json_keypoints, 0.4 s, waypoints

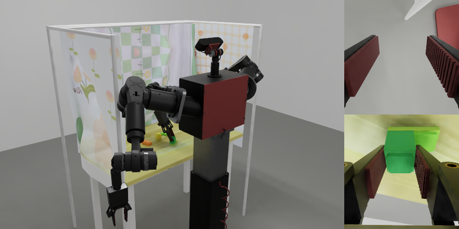R 374 -104 51, -38 -21 -90, 48 -88 0, 31. L 90 480 -137, 11 -7 -99, -21 -98 5, 54. Camera -1040 1084 895, 72 -60 -34, -64 -77 0
{"right": {"points": [420.2, -79.1, 158.9, 362.0, -82.2, 51.0, 386.2, -126.7, 51.1]}, "left": {"points": [76.8, 488.2, -18.4, 82.7, 443.3, -135.6, 98.0, 515.8, -139.1]}}

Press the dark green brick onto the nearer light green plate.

{"right": {"points": [419.3, -79.8, 150.6, 364.1, -88.2, 42.5, 383.5, -123.6, 42.8]}, "left": {"points": [76.8, 488.2, -18.4, 82.5, 442.3, -135.5, 98.2, 516.8, -139.2]}}
